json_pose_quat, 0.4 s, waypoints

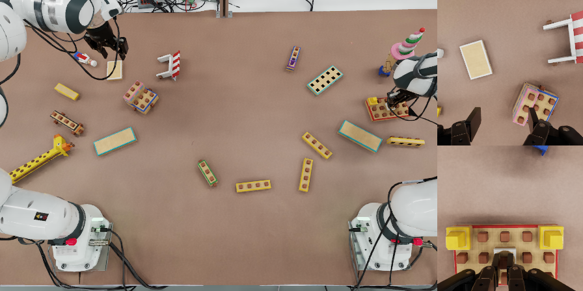R 459 -665 45, 2 1 -100, 14 -99 -1, 13. L 581 418 201, -1 0 -100, -18 -98 0, 64. Camera -89 23 1038, 35 1 -94, 0 -100 -1
{"right": {"position": [0.459, -0.665, 0.045], "rotation": [0.006, -0.998, -0.070, -0.009], "gripper": 0.013}, "left": {"position": [0.581, 0.418, 0.201], "rotation": [0.001, 0.996, -0.090, -0.003], "gripper": 0.064}}

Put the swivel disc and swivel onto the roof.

{"right": {"position": [0.459, -0.665, 0.047], "gripper": 0.031}, "left": {"position": [0.610, 0.447, 0.153], "rotation": [0.001, 0.999, -0.037, -0.001], "gripper": 0.087}}
